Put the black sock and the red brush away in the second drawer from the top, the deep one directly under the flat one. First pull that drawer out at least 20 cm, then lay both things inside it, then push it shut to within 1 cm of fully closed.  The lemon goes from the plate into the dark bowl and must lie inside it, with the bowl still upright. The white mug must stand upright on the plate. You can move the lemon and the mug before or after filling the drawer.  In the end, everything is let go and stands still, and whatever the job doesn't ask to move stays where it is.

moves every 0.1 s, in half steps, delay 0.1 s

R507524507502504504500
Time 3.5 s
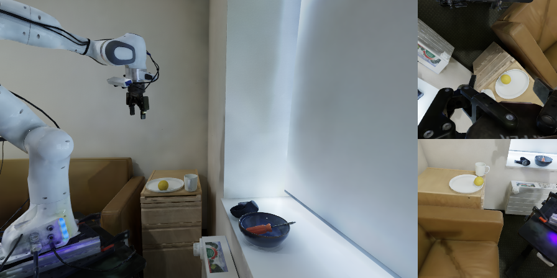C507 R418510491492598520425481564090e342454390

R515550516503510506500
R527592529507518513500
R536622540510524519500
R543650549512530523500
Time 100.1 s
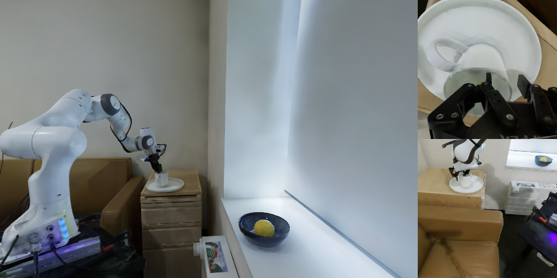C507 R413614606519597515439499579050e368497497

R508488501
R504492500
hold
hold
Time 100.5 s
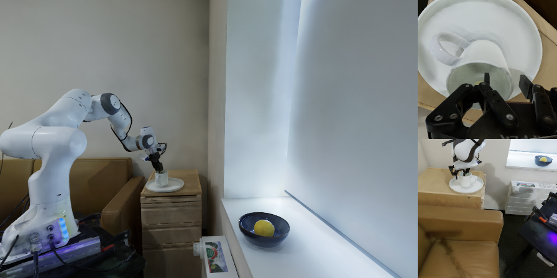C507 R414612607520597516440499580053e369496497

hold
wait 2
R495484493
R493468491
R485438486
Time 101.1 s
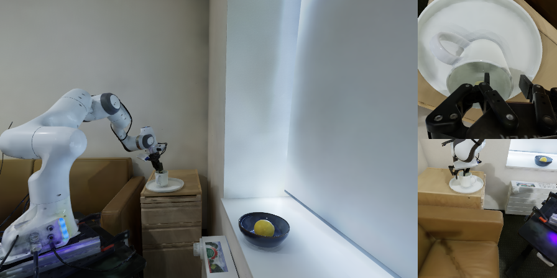C507 R414612607520597516440499580053e369495496

R480414480
R471398467
R466392454
R459398428
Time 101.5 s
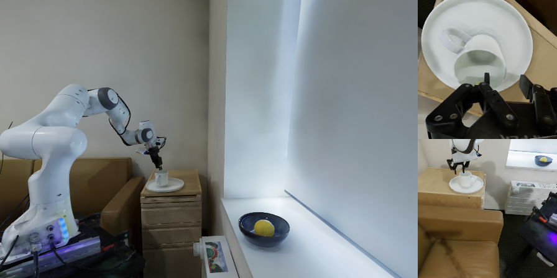C507 R412600607520597516440499580053e367488493

R453406405
R453422391
R453434387
R460450401
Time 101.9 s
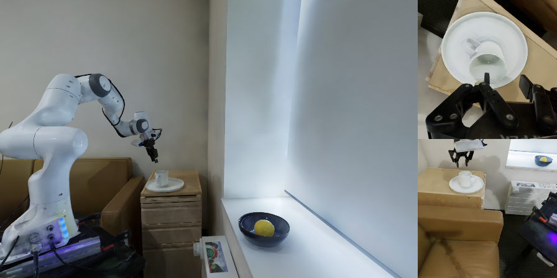C507 R407586597520597515440500580053e364475484

R468462420
R479478450
R489490471
R495498487
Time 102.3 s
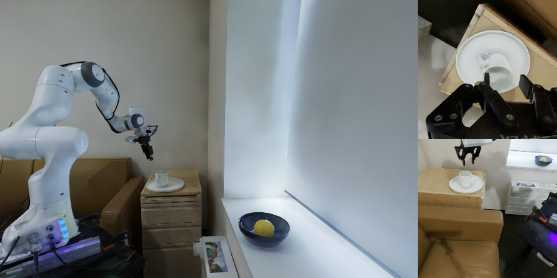C507 R403581586519597513440501580053e362466475

R498500498506498499500
R498500504506498499500
R498498504506498499500
R498496504
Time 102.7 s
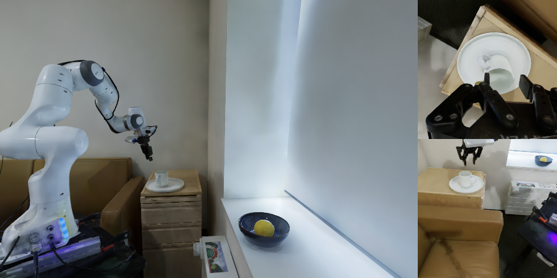C507 R403581585519597514440500580053e362465474

R498496502
hold
hold
hold
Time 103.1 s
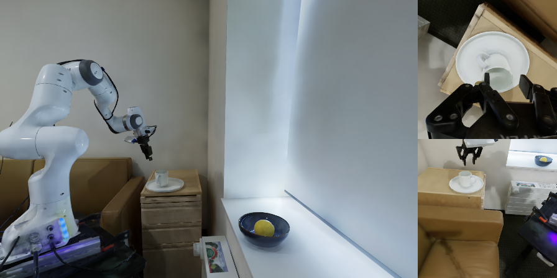C507 R402580585520597516439499579053e361464474

hold
hold
hold
hold
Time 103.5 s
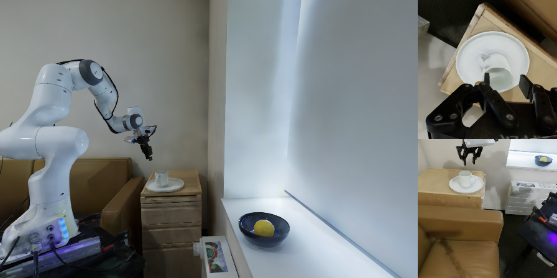C507 R402580585520597516439499580053e361464474

hold
hold
hold
hold
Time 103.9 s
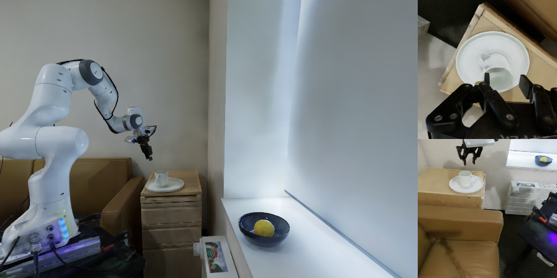C507 R402580585520597516439499580053e361464474

hold
hold
hold
hold
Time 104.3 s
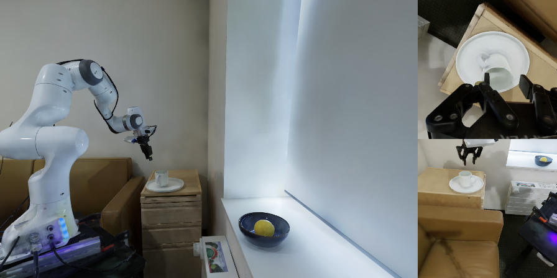C507 R402580585520597516439499580053e361464474

done
